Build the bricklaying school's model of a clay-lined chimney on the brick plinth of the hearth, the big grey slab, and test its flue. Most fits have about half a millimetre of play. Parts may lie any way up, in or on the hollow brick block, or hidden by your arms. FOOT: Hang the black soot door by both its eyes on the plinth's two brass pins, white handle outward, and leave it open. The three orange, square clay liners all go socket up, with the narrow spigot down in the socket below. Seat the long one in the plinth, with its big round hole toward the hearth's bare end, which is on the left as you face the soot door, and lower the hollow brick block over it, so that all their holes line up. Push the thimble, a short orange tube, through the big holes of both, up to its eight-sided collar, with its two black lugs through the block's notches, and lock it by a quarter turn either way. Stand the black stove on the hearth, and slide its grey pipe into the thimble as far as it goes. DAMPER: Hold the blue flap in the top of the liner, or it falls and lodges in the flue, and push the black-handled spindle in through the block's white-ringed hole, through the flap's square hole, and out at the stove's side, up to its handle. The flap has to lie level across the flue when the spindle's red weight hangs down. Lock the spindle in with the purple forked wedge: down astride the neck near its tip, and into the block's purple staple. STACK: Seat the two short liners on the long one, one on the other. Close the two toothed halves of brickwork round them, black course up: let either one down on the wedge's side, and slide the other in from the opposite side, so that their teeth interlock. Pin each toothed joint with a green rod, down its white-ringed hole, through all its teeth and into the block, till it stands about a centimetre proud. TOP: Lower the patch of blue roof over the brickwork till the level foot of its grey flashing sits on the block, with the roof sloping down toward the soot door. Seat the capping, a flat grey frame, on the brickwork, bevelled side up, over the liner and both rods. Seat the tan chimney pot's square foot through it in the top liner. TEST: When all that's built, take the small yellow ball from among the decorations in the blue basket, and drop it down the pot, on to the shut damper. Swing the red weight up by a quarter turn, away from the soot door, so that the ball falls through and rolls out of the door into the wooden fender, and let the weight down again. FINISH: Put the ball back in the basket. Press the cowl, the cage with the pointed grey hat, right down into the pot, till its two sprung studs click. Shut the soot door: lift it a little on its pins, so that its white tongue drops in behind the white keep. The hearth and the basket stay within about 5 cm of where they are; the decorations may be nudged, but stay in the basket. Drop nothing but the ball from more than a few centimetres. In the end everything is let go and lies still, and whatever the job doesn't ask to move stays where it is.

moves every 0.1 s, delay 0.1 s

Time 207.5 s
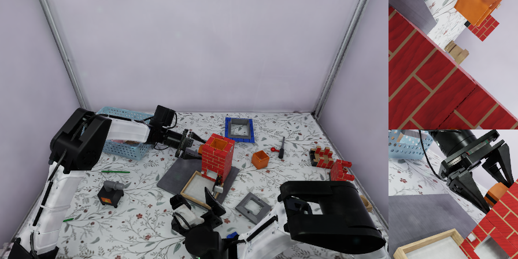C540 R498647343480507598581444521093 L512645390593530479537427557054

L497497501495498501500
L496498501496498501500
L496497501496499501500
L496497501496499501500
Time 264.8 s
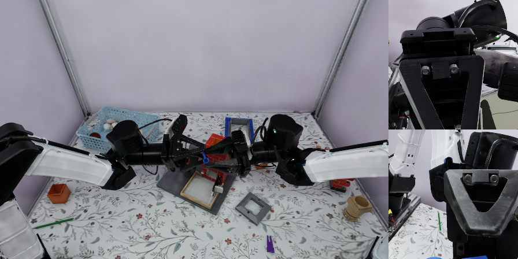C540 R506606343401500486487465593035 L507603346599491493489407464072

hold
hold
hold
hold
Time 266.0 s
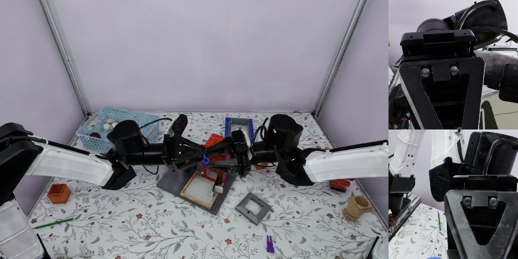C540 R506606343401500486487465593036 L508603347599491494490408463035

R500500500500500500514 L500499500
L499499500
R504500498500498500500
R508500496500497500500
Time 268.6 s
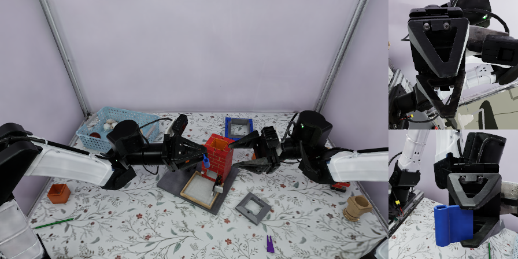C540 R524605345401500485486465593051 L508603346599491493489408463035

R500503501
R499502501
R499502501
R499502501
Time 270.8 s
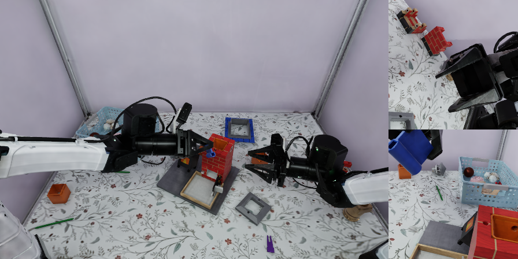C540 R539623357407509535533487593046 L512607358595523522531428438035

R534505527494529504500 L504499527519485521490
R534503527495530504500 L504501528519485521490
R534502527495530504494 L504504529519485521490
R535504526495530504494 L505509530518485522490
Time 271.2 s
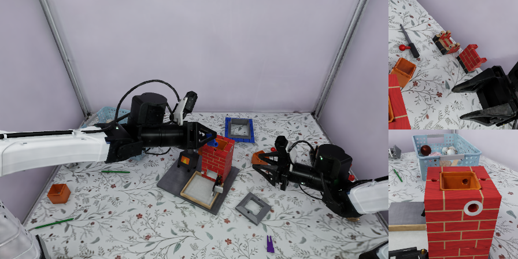C540 R547631363419516556557495582045 L513602364587530539549448430035

R536506526494530504495 L505512530518484522490
R537508525494530504500 L505511530518484521490
R536510525493530504500 L505509529518484520490
R536513524492530503500 L505507529518484520490
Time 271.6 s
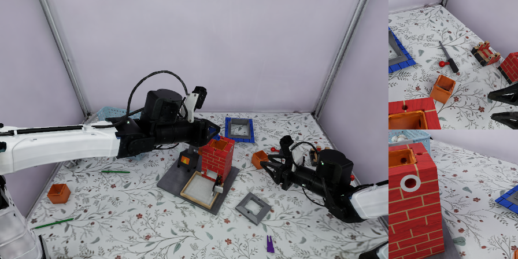C540 R556636369436522574576500565039 L516603371575535556565471430035

R536517523491530503500 L506507528518484519490
R536518521491530503500 L506508527517485518490
R536518521491529503500 L506511525516486517490
R535517521491529502500 L506512524516486517490
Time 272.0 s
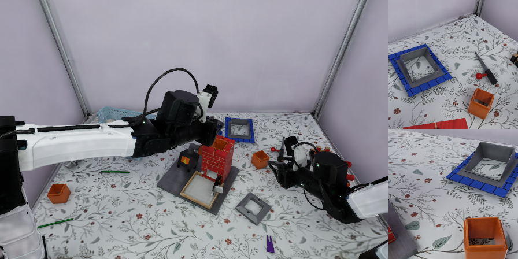C540 R566644375458532585590505542039 L518604377562535571577494436035

R535515522492530502500 L506512522515487515490
R533511524493530503500 L507510521515487514490
R532508526494530503500 L508509520514488511490
R531507525495529503500 L509508518513489508490
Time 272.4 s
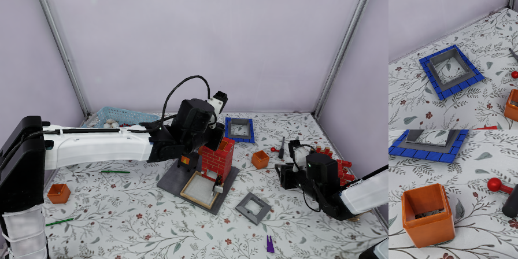C540 R575653379482544588598506518039 L520609382549534581582515444035

R523501520498522503500 L507505514510492505490
R519499521500518503500 L507507511507494503490
R516496523501516503500 L507507509505496502490
R512494525503514503500 L508508508504497501490
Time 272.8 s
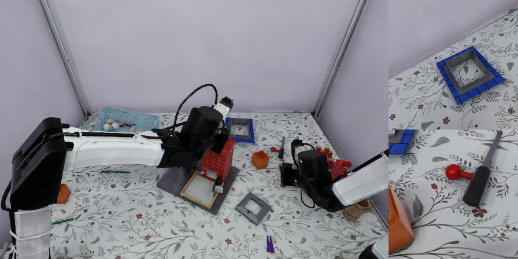C540 R581658383498551586600505499039 L521613385541530586584525451035

R508492524504511503500 L508512506503498501490
R506492521504508503500 L507512504
R505491520505507503500 L506512504
R504489520505506503500 L505514503500498501490
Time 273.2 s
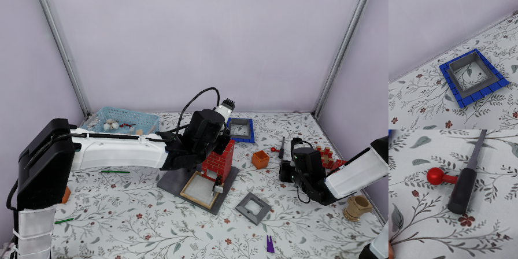C540 R583661387504553585600505492039 L522614386541527587584527453035

R503488518506505503500 L504518503
R503488518506505503500 L503521502499499503490
R503490518505505503500 L502521502498499503490
R502488517506504503500 L502520501498499503490
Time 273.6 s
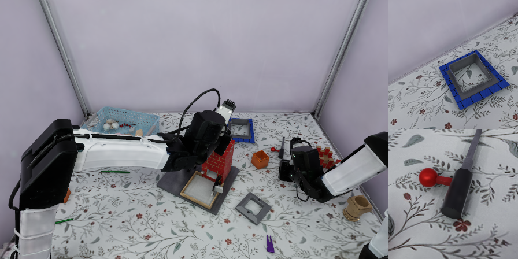C540 R584662389506554584599504490039 L523615386540527588584527453035

R502485516507504503500 L502519502498499503490
R501484513507504503500 L502519502498499503490
R500483513507503503500 L502519502498499503490
R500483513507503503500 L502519501498499503490
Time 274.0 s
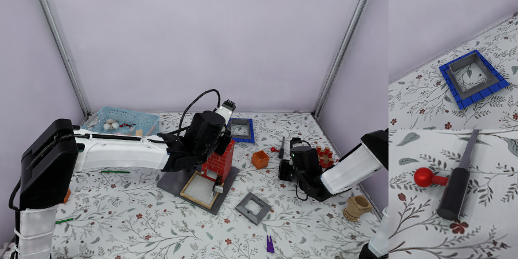C540 R584663390507555583599504489039 L523615386540527587584527453035

R500483513507503503500 L502518501499499503490
R500484512507503503500 L501516501
R500488509505503502500 L500509501
R500492505504502502500
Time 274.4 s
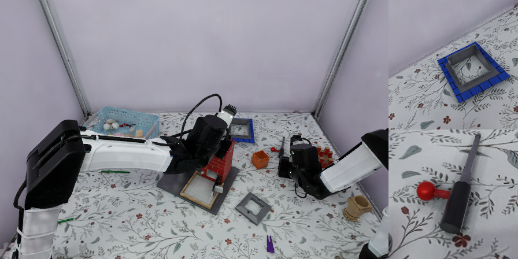C540 R584661392508552585599506488039 L523620386539529587583529453035

R500496503 L500496501
L500496500
L500497500
R500502499 L500498500
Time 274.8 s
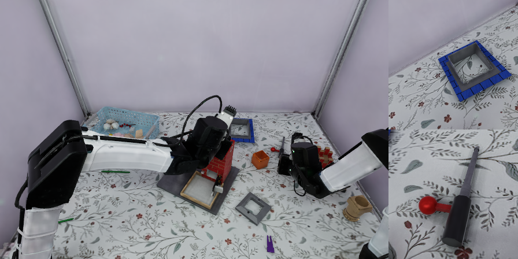C540 R584659393508549587599508486039 L523620386539529588584529454035

R500502499
R500502499
R500502499
R500502499
R500502499
R500502499
R500502499
hold
R500502502
R499503505499498500500
R499506512
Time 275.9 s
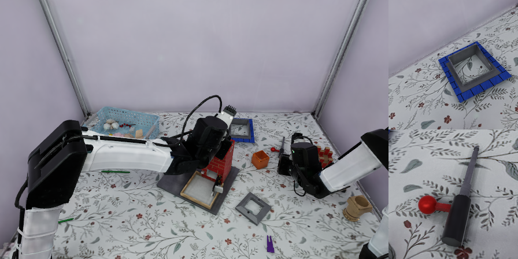C540 R585660393509550586599507486039 L523620386539529588584529454035

R499508519500499500500
R498509524
R497508525500498500500
R496502519
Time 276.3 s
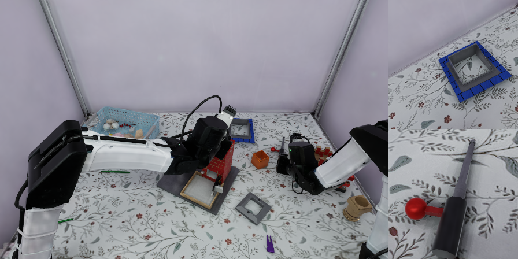C540 R586664398510552585598507484039 L523620386539529588584529454035

R496500517502497500500
R496501514501497500500
R496502511501497499500
R497502511501497499500
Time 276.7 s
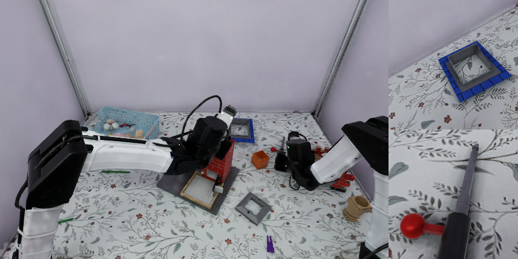C540 R586666402511552585598507483039 L523620386539529588584529454035

R496500511501497499500
R496499511501497500500
R497499511501497500500
R497500510501497500500
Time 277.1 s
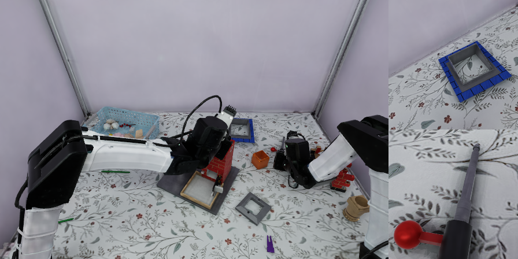C540 R587667405511552585598507483039 L523620386539529588584529454035

R497501509501497500500
R496501508501497499500
R496499508501497499500
R496500506
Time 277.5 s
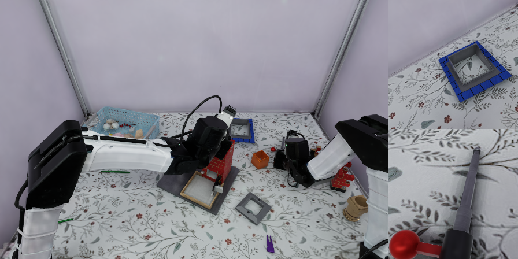C540 R587668407511551585598508483039 L523620386539529588584529454035

R496500504
R497500502
R497500502
R497500502
R497500502
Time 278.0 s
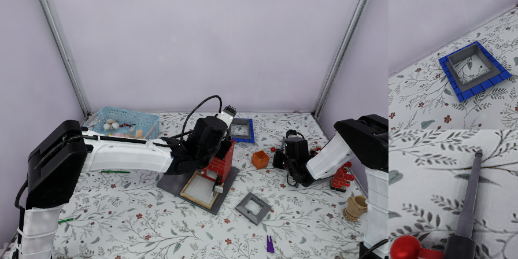C540 R587668407511551585598507483039 L523620386539529588584529454035

R497500502
R497500501
R498500500
hold
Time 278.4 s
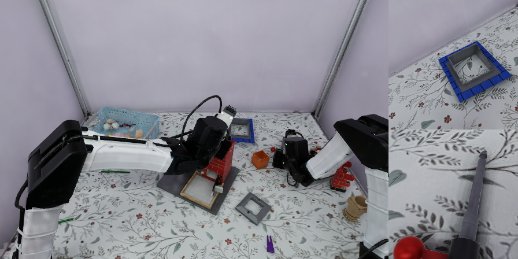C540 R586668408509551585599507485039 L523620386539529588584529454035

R499500500500500501491
R499500500500500501491
R500499500500500501488
R500499500500501500493
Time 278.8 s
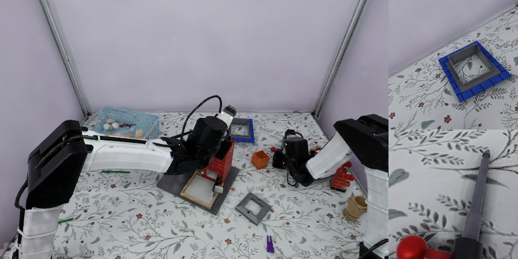C540 R586668408509551585599507486030 L523620386539529588584529454035

R501499500500501500495
hold
hold
hold
R501499500500501500495
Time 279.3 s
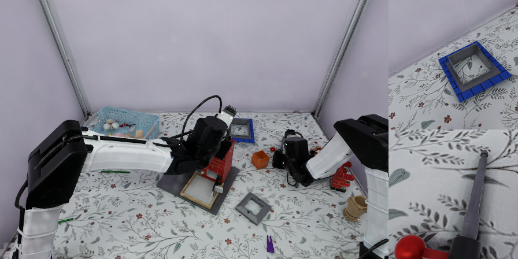C540 R586668408508551585599507486024 L523620386539529588584529454035

R501499500500501500495
hold
hold
hold
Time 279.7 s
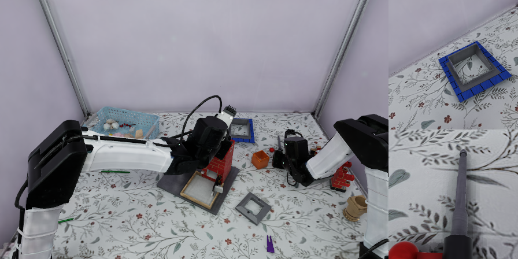C540 R586668408508551585599507486020 L523620386539529588584529454035

hold
R500500499500500500487
R500500499500500500487
R500499500500500500489
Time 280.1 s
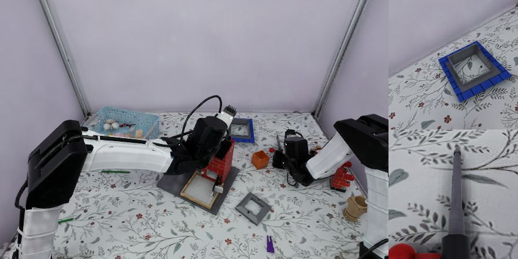C540 R586668408509551585599507486019 L523620386539529588584529454035

R500500500500500500489
R500500500500500500489
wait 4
R501500498499500500490
R501501496497500499490
R501495495497500499490
R501489495497500499490
R501482497
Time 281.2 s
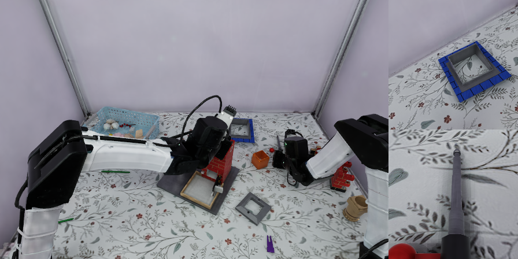C540 R586668408509552585599506486018 L523620386539529588584529454035

R501475499500500500490
R499473503503500501490
R498472506505500502490
R498478507505500502490
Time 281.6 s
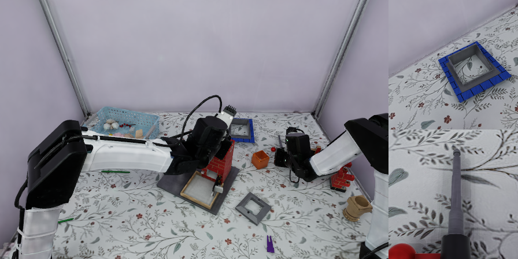C540 R586664406510555583599505485018 L523620386539529588584529454035

R498483506505500501490
R499486505504500501490
R499486505504500501490
R499486505504500501490
R498485505505500501490
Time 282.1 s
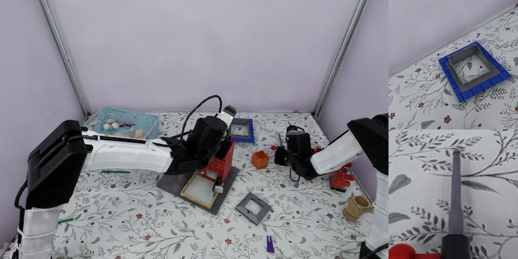C540 R586663406510555583599505485018 L523620386539529588584529454035

R498486505505500501490
R499488505504500501490
R500492504503500501490
R500495503
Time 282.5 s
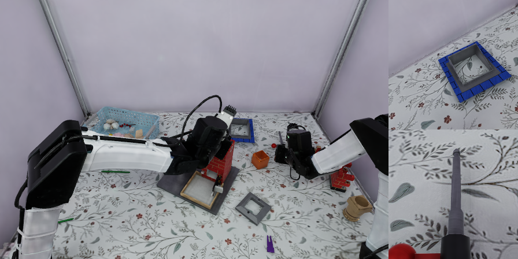C540 R586661407509553584599506485018 L523620386539529588584529454035

R499497502
R499498501
hold
hold
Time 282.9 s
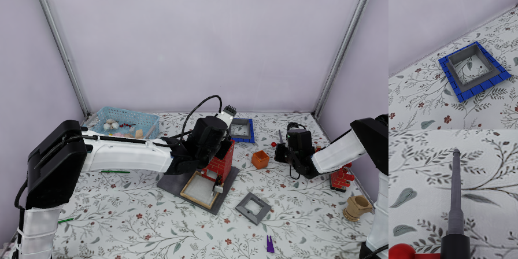C540 R586660408509552585599507485018 L523620386539529588584529454035

hold
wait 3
R494500498499495501490
R488500497498490503490
R481496493498483505490
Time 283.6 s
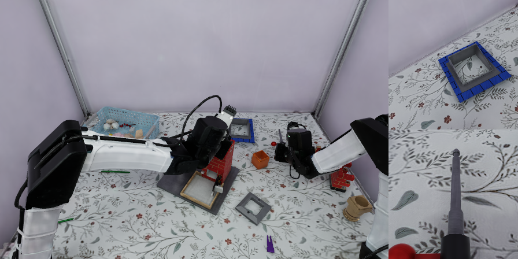C540 R586659408508551586599507486018 L523620386539529588584529454035

R477494489497478506490
R477492483496475506490
R476493478494473505490
R475494473493471505490
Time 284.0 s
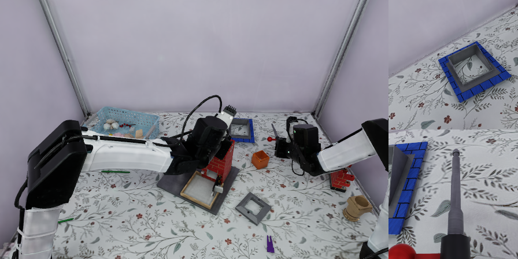C540 R580652408490548587599516502018 L523620386539529588584529454035

R474495470492470505490
R474495468492469506490
R473494467492468506490
R472492467492467507490
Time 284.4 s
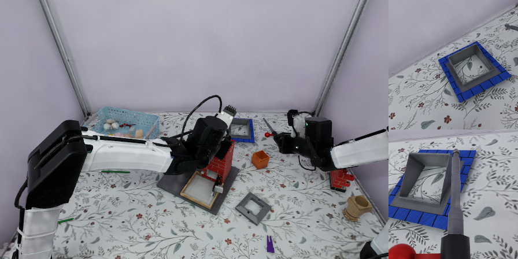C540 R575642404468545583594522525018 L523620386539529588584529454035

R471488467493467507490
R470483470495467508490
R470478473497467509490
R471478473498467509490
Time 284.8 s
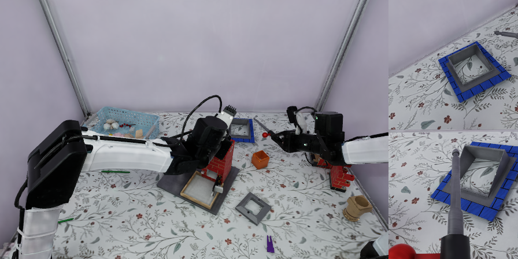C540 R570635398444543571583530547018 L523620386539529588584529454035

R472480473498467509490
R474484472498468509490
R475486472498468509490
R478493474498471508490
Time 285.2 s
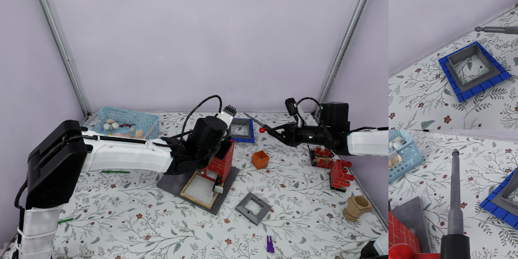C540 R564626394425535556566533567018 L523620386539529588584529454035

R481501477497475507490
R484509480495478506490
R489516483493483505490
R490517487492484505490
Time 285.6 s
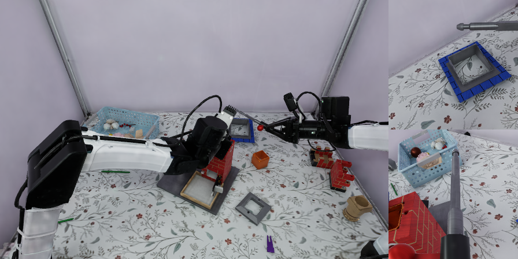C540 R559620390414528542550533580018 L523620386539529588584529454035

R491516489493484505490
R492516492493486504490
R494518493493489503490
R496517491492492503490
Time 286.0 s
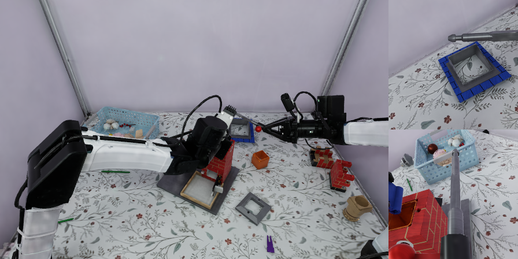C540 R557621390410526534542534584018 L523620386539529588584529454035

R498516491492493502490
R498515492492494502490
R498515492492494502490
R498516492492495502490
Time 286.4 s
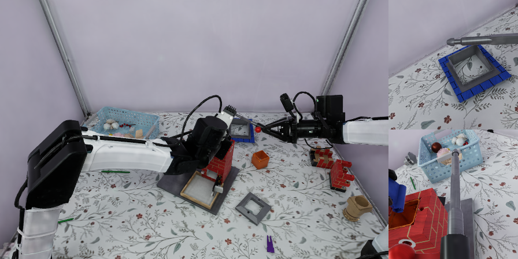C540 R557621390409526532539534585018 L523620386539529588584529454035

R499515492492496502490
R499510494495497501490
R500504495497498501490
R500501497
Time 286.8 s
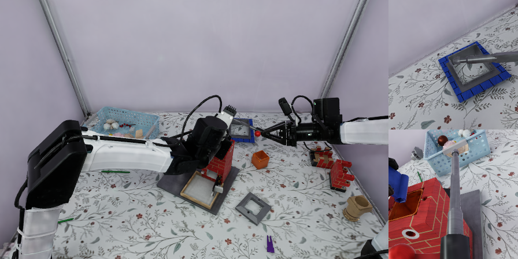C540 R557624388407526527536540584018 L523620386539529588584529454035

R500501499
hold
hold
hold
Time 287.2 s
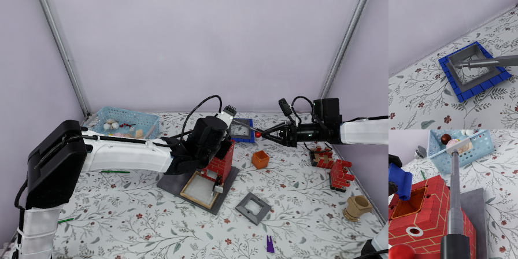C540 R557624388407526526535541584018 L523620386539529588584529454035

L500501500499499500490
L500503500
L500506501
L501508501498498500490
L501508501
L502511501
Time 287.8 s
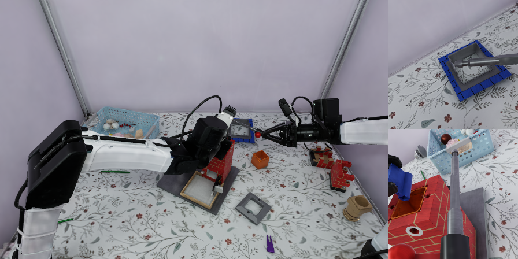C540 R557625388407526526535541584018 L523620386538530587584529453035

L503513502
L503513502
L503514502498498500490
L503515503
L503515503
L503515503
